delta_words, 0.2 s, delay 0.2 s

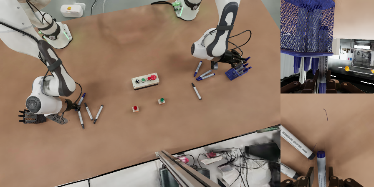R -420 924 178, 6 98 17, -93 0 38, 30. L 663 815 448, 98 17 -12, 11 8 99, 15. Camera 951, 0 96 27, 100 0 0

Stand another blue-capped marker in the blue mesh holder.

R right 1 down 10 tipaway 0 close 3 L right 1 down 16 near 1 tipaway 0 close 12
